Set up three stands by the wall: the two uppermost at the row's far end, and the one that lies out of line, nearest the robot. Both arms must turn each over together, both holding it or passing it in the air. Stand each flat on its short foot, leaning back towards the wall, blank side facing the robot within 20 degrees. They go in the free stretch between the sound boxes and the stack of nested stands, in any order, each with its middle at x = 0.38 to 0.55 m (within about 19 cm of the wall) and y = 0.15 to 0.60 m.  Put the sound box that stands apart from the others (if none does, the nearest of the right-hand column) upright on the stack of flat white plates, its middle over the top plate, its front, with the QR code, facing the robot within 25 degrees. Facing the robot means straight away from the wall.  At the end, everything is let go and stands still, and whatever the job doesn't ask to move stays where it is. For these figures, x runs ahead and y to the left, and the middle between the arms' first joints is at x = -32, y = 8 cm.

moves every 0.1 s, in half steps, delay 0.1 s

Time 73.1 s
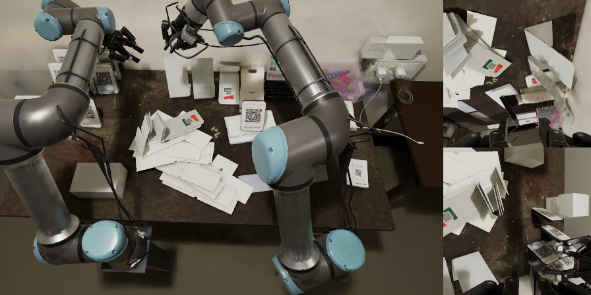C563 R452669436440580507420440505017 L421685443576564488526486596042

L443450279575550505500
L450466280571550506500
L457482287568548507500
L464496301561544507500
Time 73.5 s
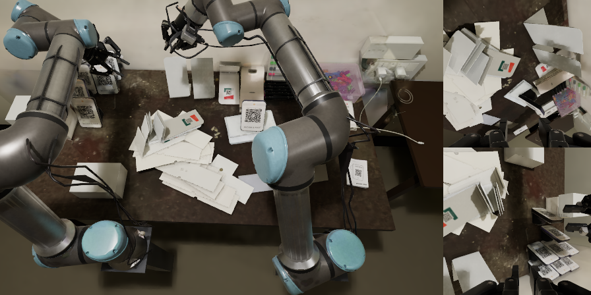C563 R452669436440580507420440505017 L413676414573568494547456576042

L470508320553540508500
L476514346547534508500
L481518373536528507500
L488516407527522506500
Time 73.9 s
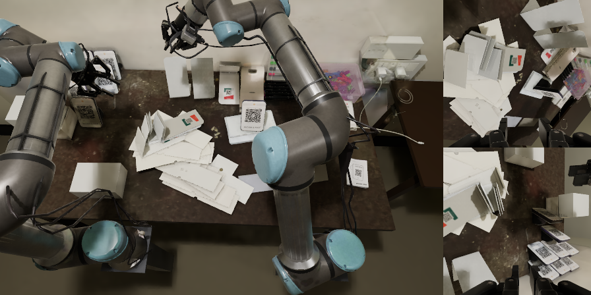C563 R452669436440580507420440505017 L410676396571571498558444559042

L493514439516514505500
L496510463509508503500
L498508480504504501500
L499506490
